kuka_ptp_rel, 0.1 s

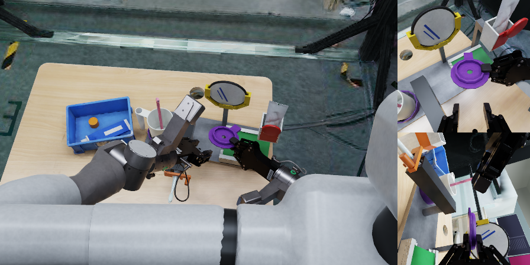R joints 19 16 -77 -78 -46 8 -21, 363 179 167, 61 79 -8, 30 -14 95, 11. L joints -47 97 93 -125 -65 6 -4, 323 258 203, 52 -50 -69, -62 -78 9, 38. Camera -147 225 1115, 49 4 -87, 8 -100 0

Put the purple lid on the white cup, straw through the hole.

R: PTP_REL {A1 -0.39, A2 -0.07, A3 0.39, A4 -0.13, A5 1.04, A6 -0.37, A7 -0.02}
R: GRIP(0.0)
L: PTP_REL {A1 0.45, A2 0.36, A3 0.61, A4 0.10, A5 0.69, A6 -1.36, A7 0.14}
L: GRIP(38.3)
